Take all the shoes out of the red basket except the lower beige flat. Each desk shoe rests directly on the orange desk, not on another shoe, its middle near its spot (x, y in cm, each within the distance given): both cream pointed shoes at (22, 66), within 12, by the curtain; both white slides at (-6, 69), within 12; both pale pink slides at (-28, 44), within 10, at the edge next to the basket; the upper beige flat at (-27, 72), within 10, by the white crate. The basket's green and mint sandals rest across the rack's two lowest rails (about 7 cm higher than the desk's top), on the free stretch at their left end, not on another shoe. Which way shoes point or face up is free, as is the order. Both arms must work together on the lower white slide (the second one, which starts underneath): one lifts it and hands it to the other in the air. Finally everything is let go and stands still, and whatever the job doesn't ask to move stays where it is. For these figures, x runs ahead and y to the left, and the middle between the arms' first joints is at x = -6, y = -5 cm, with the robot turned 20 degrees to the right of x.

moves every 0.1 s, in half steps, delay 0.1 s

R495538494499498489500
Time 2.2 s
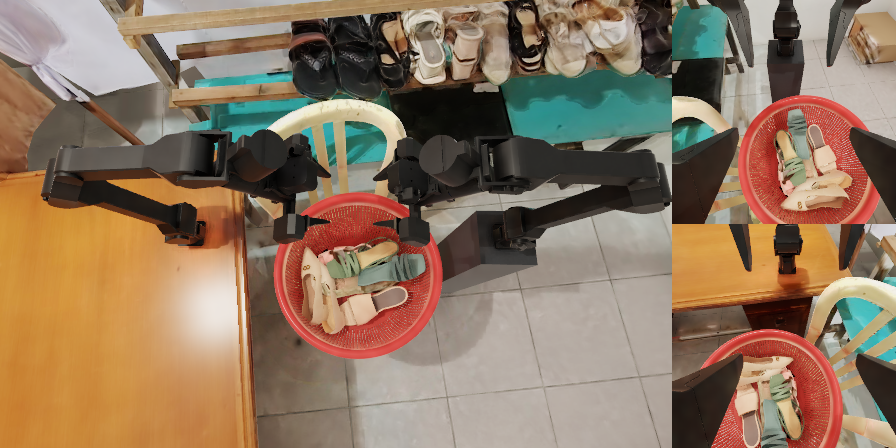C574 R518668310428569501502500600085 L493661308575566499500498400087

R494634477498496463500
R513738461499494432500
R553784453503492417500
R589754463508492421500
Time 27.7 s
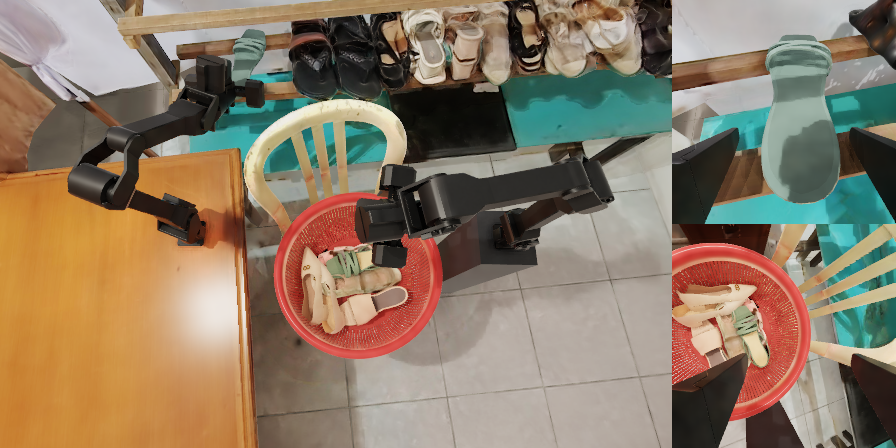C574 R521683308473591530511472595078 L433704404507561579600500491085

L498476481
L498476481
L498476481
L499484487
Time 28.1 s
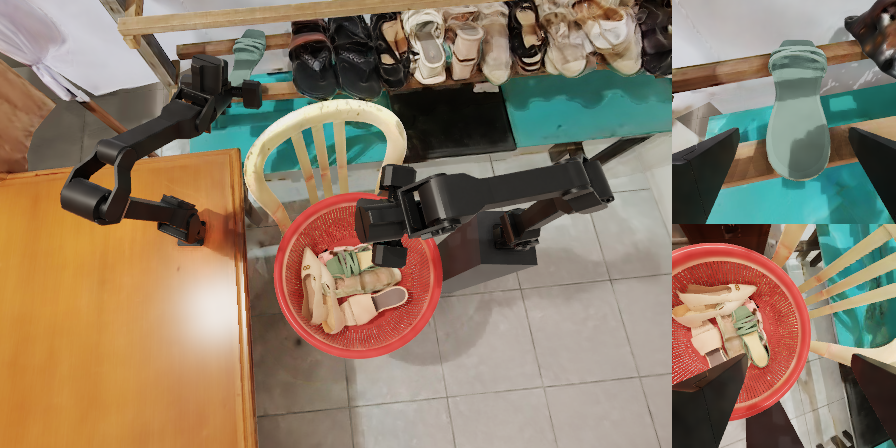C574 R521683308473591530511472595078 L433699400507561579600500491085

L500492496
L500496500
hold
hold
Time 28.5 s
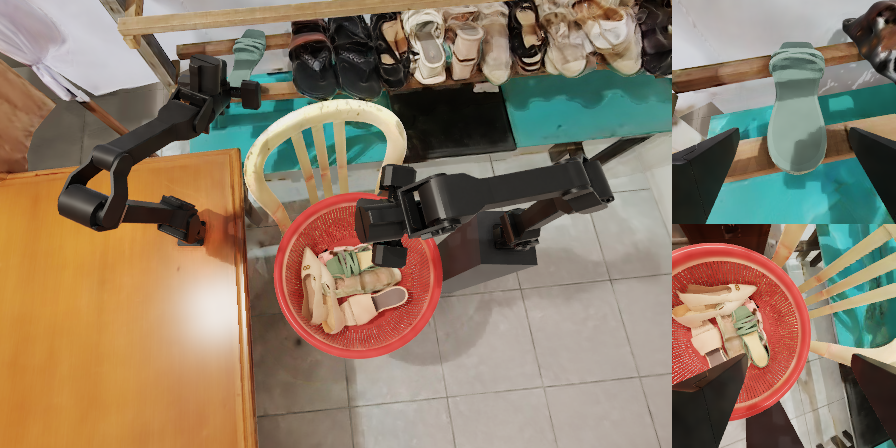C574 R520683308473591530511472595078 L433699399507560579600500491085

hold
R497506497
R490520498497500499500
R479542497498496496500
R471564496497494495500
R464584495495492494500
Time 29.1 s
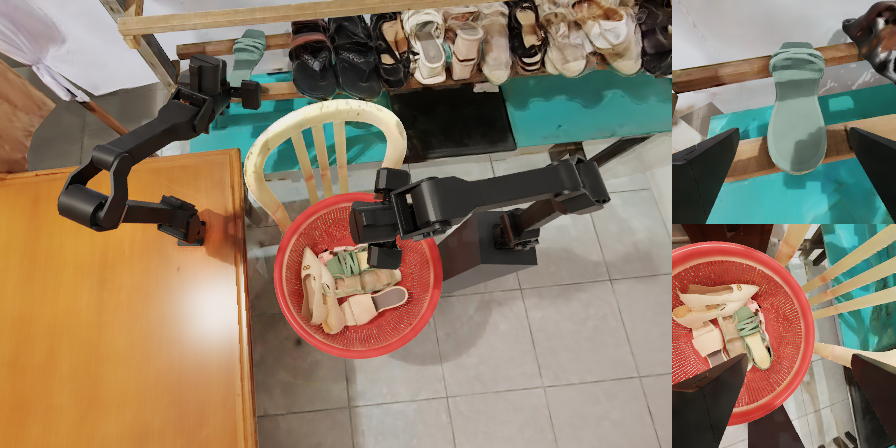C574 R517690308474592529509472596078 L433699399507560579600500491085

R465602496492490493500
R466616498492490493500
R473628499493488490500
R481638502491488491500
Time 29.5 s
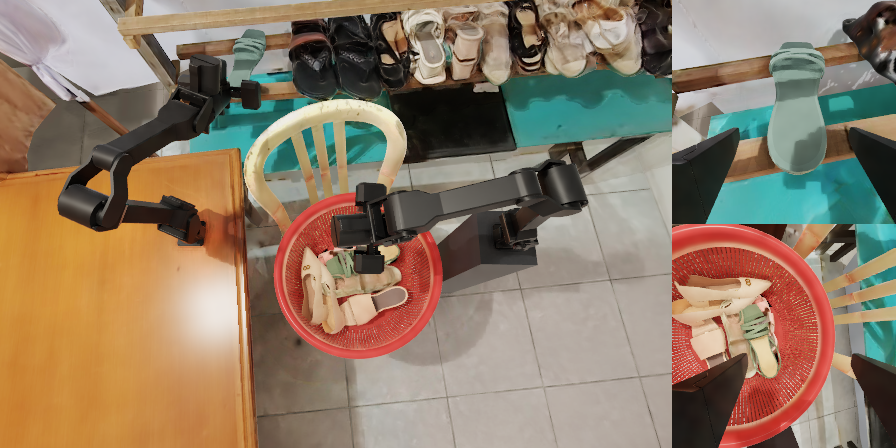C574 R510712307478595522501477597078 L433699399507560579600500491085

R494642505491486491500
R505644506490486492500
R518642505490486493500
R531636505489486494500
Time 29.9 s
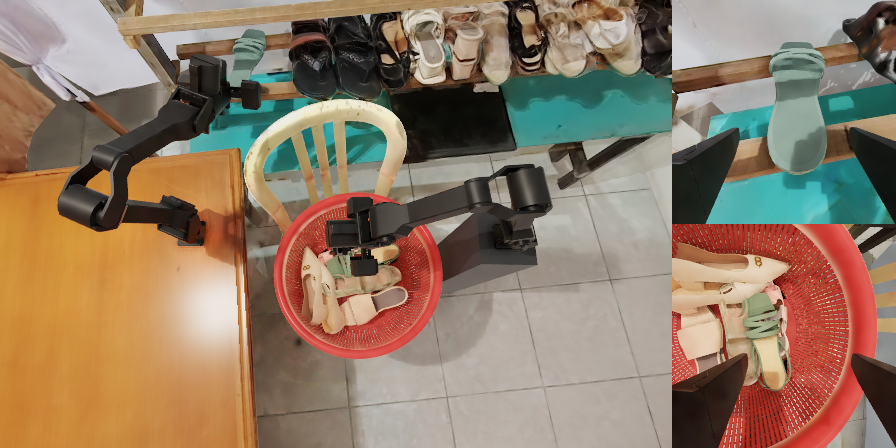C574 R512744309482597513489485598078 L433699399507560579600500491085

R542626505489486494500
R551614505490486493500
R556602503491488495500
R560586501489488496500
